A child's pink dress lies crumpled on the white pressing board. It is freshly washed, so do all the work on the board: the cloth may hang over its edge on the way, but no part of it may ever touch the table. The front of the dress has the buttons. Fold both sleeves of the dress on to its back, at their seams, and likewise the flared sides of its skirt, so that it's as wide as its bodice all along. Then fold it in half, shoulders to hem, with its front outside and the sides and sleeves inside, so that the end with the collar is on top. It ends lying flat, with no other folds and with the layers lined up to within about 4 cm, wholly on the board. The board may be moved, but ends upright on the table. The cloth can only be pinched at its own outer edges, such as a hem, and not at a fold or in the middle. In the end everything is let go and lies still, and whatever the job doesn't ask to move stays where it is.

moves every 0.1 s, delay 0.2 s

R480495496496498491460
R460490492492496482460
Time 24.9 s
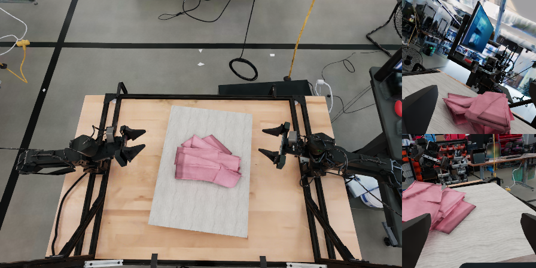C566 R555714336405508530530507595080 L449705333595484525515453413080

R449485490490495477461
R447488490489495475480
R446487489489495474492
R445484489489495474500
R443483488489494473500
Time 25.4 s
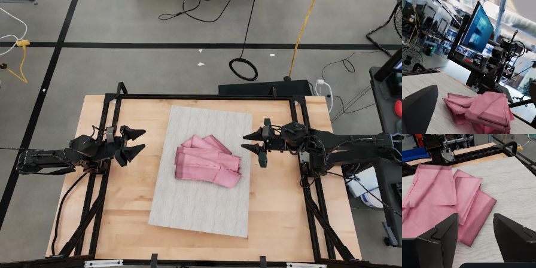C566 R534709332413545519526510596029 L449705333595484525515453413080

R441484487488494473500
R441493487489495476500
R442504488491496478500
R450517489493497483500
R458523491494497487500
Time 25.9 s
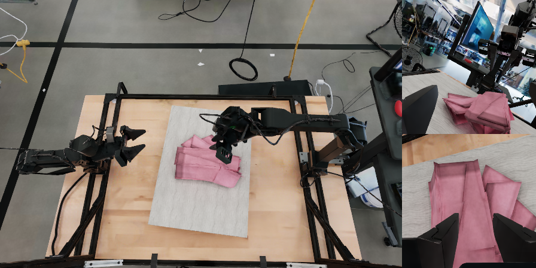C566 R505704326440580501524517595029 L449705333595484525515453413080

R468525493496498491500
R473524494497498492500
R485515497498499495500
R495506498
hold
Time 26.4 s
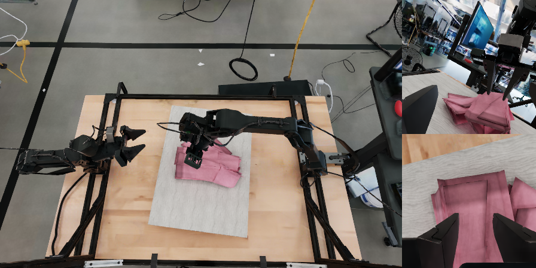C566 R486715322458590491524520595029 L449705333595484525515453413080

hold
hold
R497508502500501500500
R493514506500503500500
R494517504
R498515501
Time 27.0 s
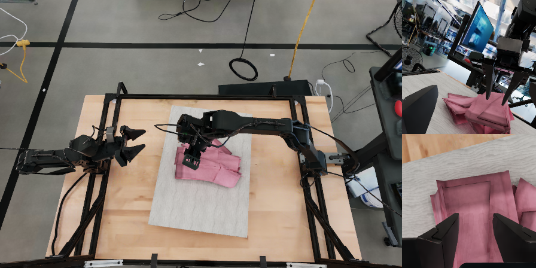C566 R485717322458590491524521595029 L449705333595484525515453413080

R500510500500500500472
R500503500500500500472
R500500500500500500484
R500499500500500500489
R500500500500500500489
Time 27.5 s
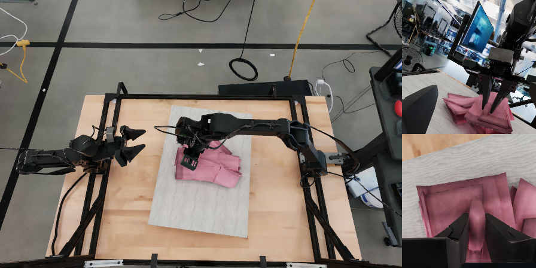C566 R485722323458590492526521594012 L449705333595484525515453413080

R500500500500500500489
hold
hold
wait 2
R500488500501500503490
R500476500501499505490
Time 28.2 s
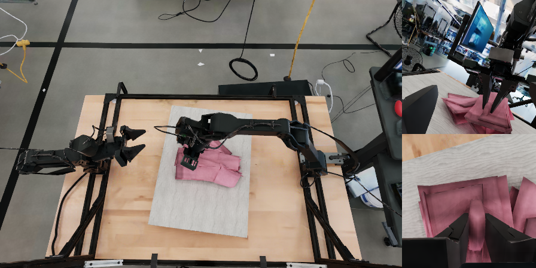C566 R485722323458590492526521594012 L449705333595484525515453413080

R500464500502499509490
R501458501503499513490
R506455503505500515490
R510453502505499516490
R514451503505499518490
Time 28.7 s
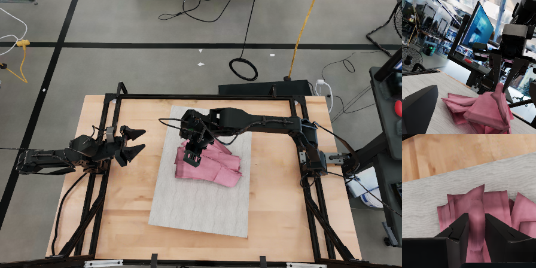C566 R485705323443582495522521595012 L449705333595484525515453413080

R516448504506499519490
R518447504507500520490
R519446505507501520490
R521447505507501520490
R522448504507501520490
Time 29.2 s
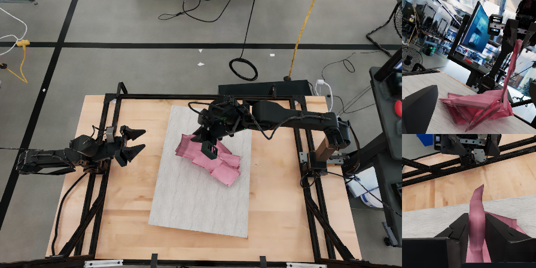C566 R492681325422562501515517597012 L449705333595484525515453413080

R524448504507501520490
R525450505507501519490
R526450504507501519490
R526451504507501518490
R526453504506501517490 L498489500505498499490
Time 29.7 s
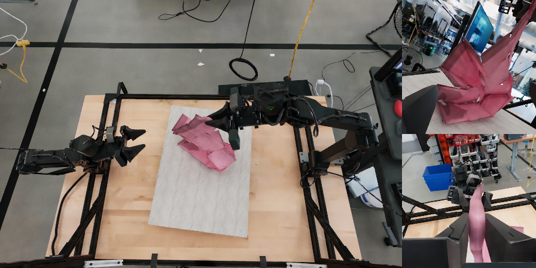C566 R503655327405531508511510599012 L449705333595484525515453413080

R527454504506502515490 L496478501510497499490
R528456503505502514490 L494471501512497498494
R528458503505502513490 L494470501512498497500
R526458504505502513490 L495470501513498497500
R525459503505502513490 L494469501513498497500
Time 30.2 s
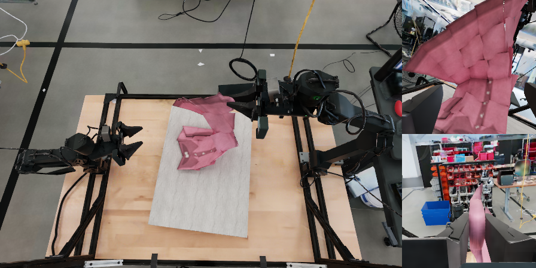C566 R517632329401503512512503599012 L447697333594479526518465408071

R522460502504501511490 L494470500513498497500
R520462502503501508490 L494471500512497497500
R516466501502500505490 L494470501512497497500
R512471501501500503490 L494470501512497497500
R510475500 L494470501513498497500
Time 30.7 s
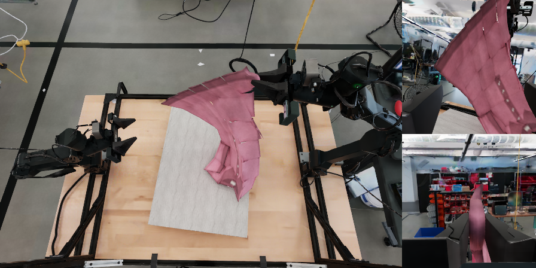C566 R528612331402484514515499599012 L445684334592470525521485403071

R508478501501501502490 L495470500513498498500
R505487501 L496480500508498498500
R501496500 L498492499
L500498500
L500498500
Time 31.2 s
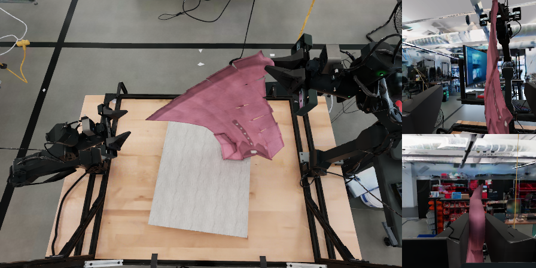C566 R532602331403480514515498599012 L443673334590463522524502403071

L499497501
L499497500
L499498500
hold
hold
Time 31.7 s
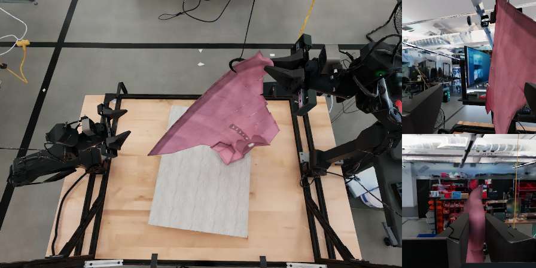C566 R532602331403480514515498599012 L443672334590462522524502403071

hold
hold
hold
hold
hold
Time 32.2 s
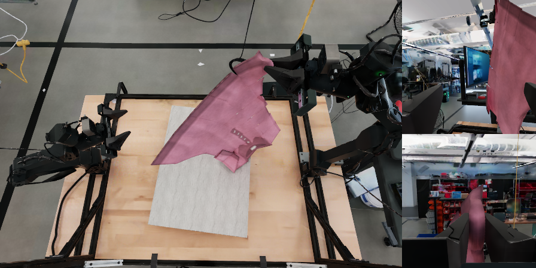C566 R532602331403480514515498599012 L443672334590462522524502403071

hold
hold
hold
hold
hold
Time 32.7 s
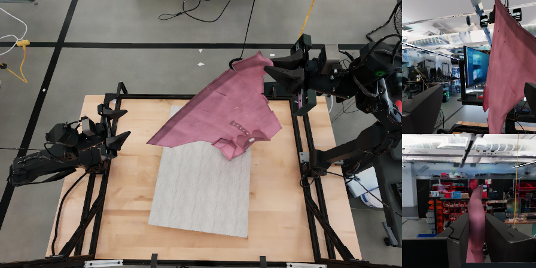C566 R532602331403480514515498599012 L443672334590462522524502403071

hold
hold
hold
hold
hold
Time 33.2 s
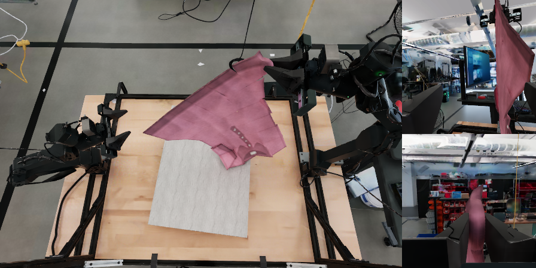C566 R531602331403480514515498599012 L443672334590462522524502403071

hold
hold
hold
hold
hold
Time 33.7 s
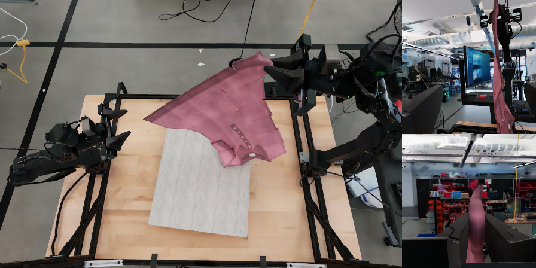C566 R531602331403480514515498599012 L443672334590462522524502403071

hold
hold
hold
hold
hold
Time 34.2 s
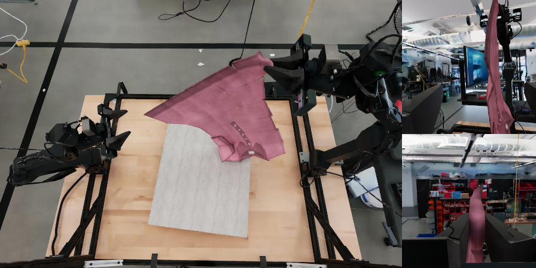C566 R531602331403480514515498599012 L443672334590462522524502403071

hold
hold
hold
hold
hold
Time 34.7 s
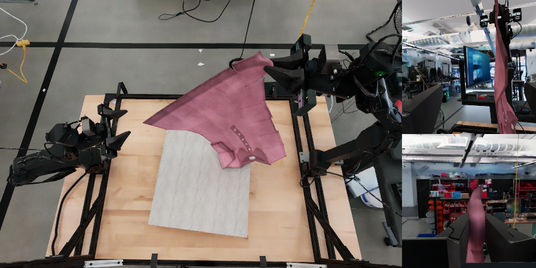C566 R531602331403480514515498599012 L443672334590462522524502403071

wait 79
L509499491500502498500
L519499481500504497500
L524498478501505495500
L525498480501505495500
L527497484501506494500
L529496487501506494500
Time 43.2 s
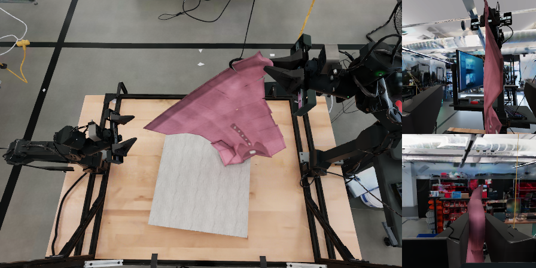C566 R531602331403480514515498599012 L450671327589458517519501402071

L528494494501504496490
L527491497500503497490
L522490501500502499493
L517488502
L509492501500500500460
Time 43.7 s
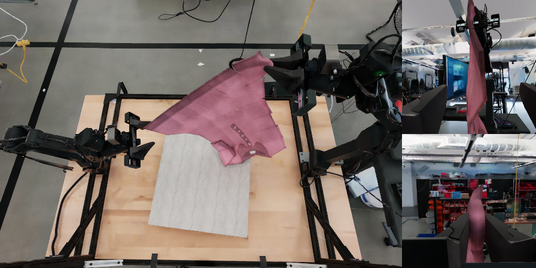C566 R531602331403480514515498599012 L464670323588453510512501401062

L503498500500500500460
L500500500500500500460
L500500500500500500471
L500500500500500500483
L500500501500500500489
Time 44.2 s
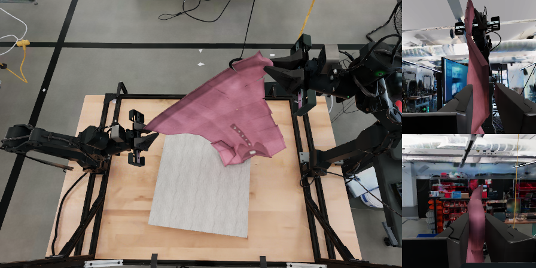C566 R531602331403480514515498599012 L468667324588453509511501401015

L500500500500500500489
L501500500500500500489
hold
hold
hold
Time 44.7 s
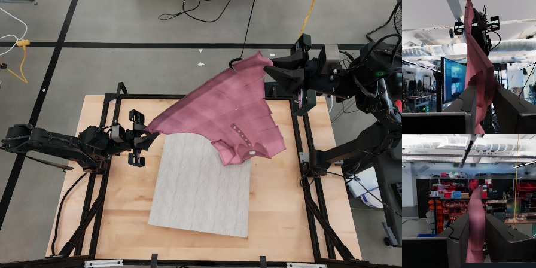C566 R531602331403480514515498599012 L468667324588453509511501401012

hold
hold
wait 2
R506502502500500502490 L500488509500501502490
R511506504501501504490 L500476517500501504490
R513508508501502506490 L499469522500502505490
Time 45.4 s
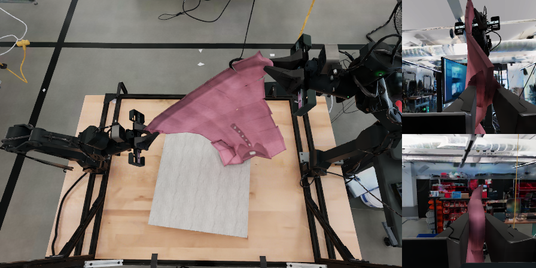C566 R532602331403480515515498599012 L468666324588453509511501401012

R514507509501501506490 L499469523499502505490
R514507512500501506490 L500468526499503505490
R515507513500501507490 L501469527499503506490
R515507516501502507490 L500468530500502506490
R515507519501502507490 L500468531500502506490
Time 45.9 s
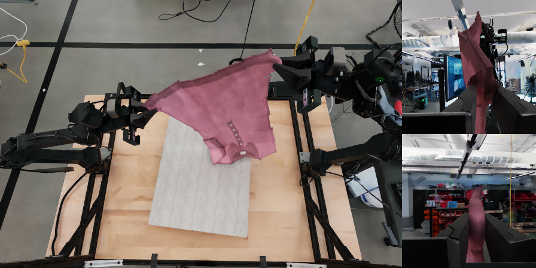C566 R538606336406471517518499598012 L468652336592461507508501400012

R514507522501502508490 L501468535500503506490
R514505523501501509490 L501468536499503506490
R514504527501502508490 L501469539499503507490
R514503529501502508490 L502470542499503507490
R513502533501502507490 L502471546499502507490
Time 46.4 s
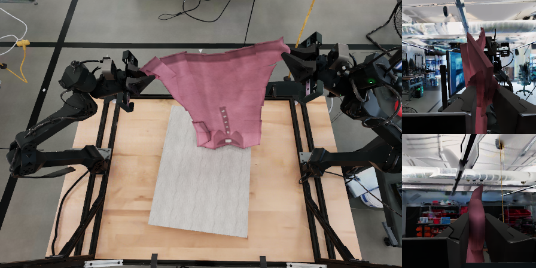C566 R546609349412456520522500598012 L468634356596472504504500400012

R512501535500503506490 L502472546499502507490
R510501537500503503490 L502476545499500506490
R508501539499503501490 L502480543499499506490
R508500538 L503484539499498505490
R506500535499502500490 L503486535499499504490
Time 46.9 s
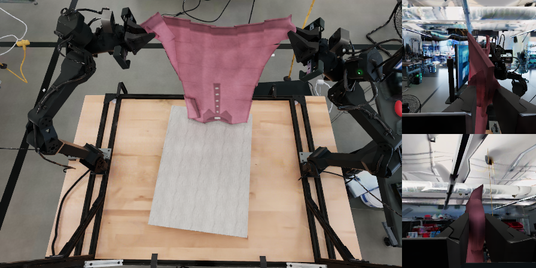C566 R552609367418449525528502596012 L469621379598483502502497400012

R505500533 L504488531499499503490
R504500530499502500490 L503490529499499503490
R503500527500502500490 L502492525
R503500525 L502493522499499501490
R501501515 L502496513
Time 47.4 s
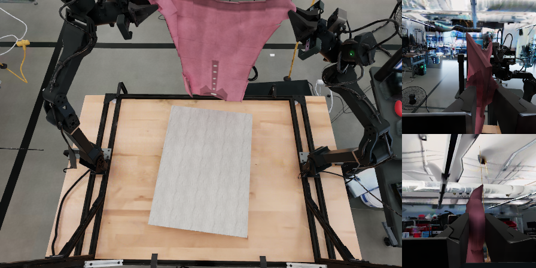C566 R554610384419449529531504595012 L471616396599488505504496400012

R500501504 L500499504
hold
hold
hold
hold
